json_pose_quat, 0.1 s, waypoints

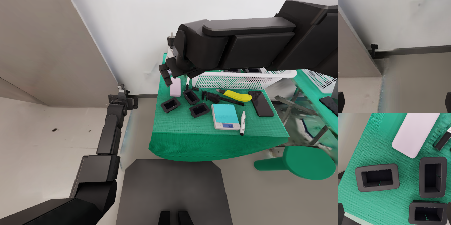R 528 -12 166, 22 11 -97, 43 -90 0, 99. L 607 276 -49, 84 10 -54, 1 -99 -17, 99. Base. Camera 218 27 460, 50 0 -87, 0 -100 0
{"right": {"position": [0.528, -0.012, 0.166], "rotation": [0.029, -0.968, -0.219, -0.119], "gripper": 0.099}, "left": {"position": [0.607, 0.276, -0.049], "rotation": [0.075, -0.876, 0.035, -0.475], "gripper": 0.099}, "base": [0.000, 0.000, 0.000]}

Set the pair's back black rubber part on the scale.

{"right": {"position": [0.544, -0.042, 0.167], "rotation": [0.025, -0.969, -0.213, -0.124], "gripper": 0.100}, "base": [0.000, 0.000, 0.002]}
